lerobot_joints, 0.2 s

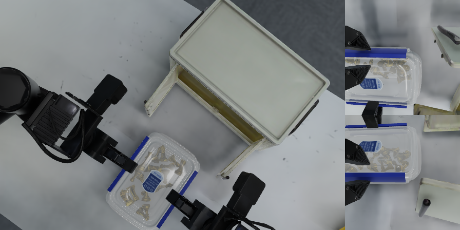R joints 4 -35 25 -108 -98 63 -40, 204 -65 87, -4 50 -87, 8 -86 -50, 28. L joints 19 24 -8 -114 94 67 46, 191 76 89, 5 -50 -87, 9 -86 50, 27. Camera 225 -33 954, 14 12 -98, 65 -76 0
{"right_j1.pos": 4.3, "right_j2.pos": -34.6, "right_j3.pos": 25.0, "right_j4.pos": -107.5, "right_j5.pos": -98.0, "right_j6.pos": 62.7, "right_j7.pos": -39.6, "right_grip.pos": 27, "left_j1.pos": 19.1, "left_j2.pos": 24.1, "left_j3.pos": -7.5, "left_j4.pos": -113.9, "left_j5.pos": 94.1, "left_j6.pos": 67.0, "left_j7.pos": 45.8, "left_grip.pos": 26}

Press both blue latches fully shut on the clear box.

{"right_j1.pos": 3.8, "right_j2.pos": -33.5, "right_j3.pos": 25.5, "right_j4.pos": -107.8, "right_j5.pos": -99.6, "right_j6.pos": 63.1, "right_j7.pos": -40.2, "right_grip.pos": 26, "left_j1.pos": 18.8, "left_j2.pos": 23.0, "left_j3.pos": -8.2, "left_j4.pos": -114.6, "left_j5.pos": 95.7, "left_j6.pos": 67.3, "left_j7.pos": 47.2, "left_grip.pos": 25}
